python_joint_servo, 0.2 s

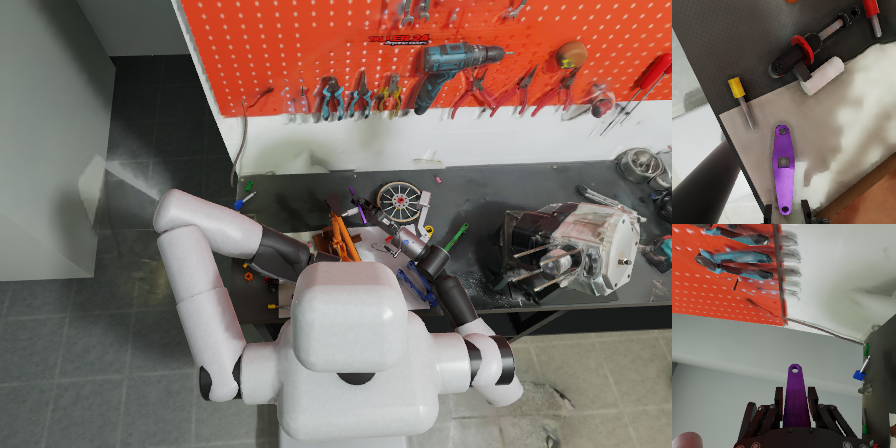R joints -6 27 -12 -110 111 27 4, 455 -46 209, 65 74 14, 17 4 -98, 25. L joints -106 20 126 -123 114 -55 16, 236 61 37, 1 0 -100, 94 -35 1, 30. Camera -117 42 1152, 47 -3 -88, -5 -100 1
right.servo_j([-0.101, 0.463, -0.216, -1.913, 1.933, 0.466, 0.062])
right.gripper.move(0.025)
left.servo_j([-1.854, 0.343, 2.199, -2.143, 1.985, -0.965, 0.277])
left.gripper.move(0.030)

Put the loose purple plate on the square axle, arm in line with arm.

right.gripper.move(0.000)
left.servo_j([-1.870, 0.305, 2.250, -2.128, 1.946, -0.912, 0.236])
left.gripper.move(0.031)
